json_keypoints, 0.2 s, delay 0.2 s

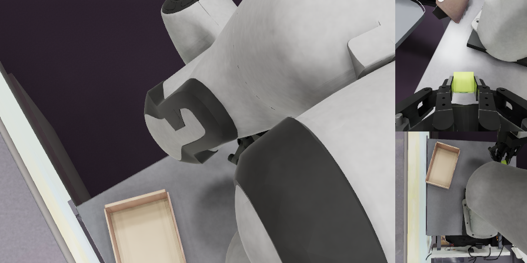R 168 -55 73, -54 -19 -82, -35 93 2, 29. Camera 27 163 960, 26 -14 -96, -47 -88 0
{"arm": {"points": [233.0, -32.0, 171.5, 176.5, -77.2, 72.7, 159.3, -31.8, 73.8]}}

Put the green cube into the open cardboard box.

{"arm": {"points": [234.6, 24.8, 219.5, 177.8, 3.5, 115.5, 173.9, 23.6, 115.6]}}
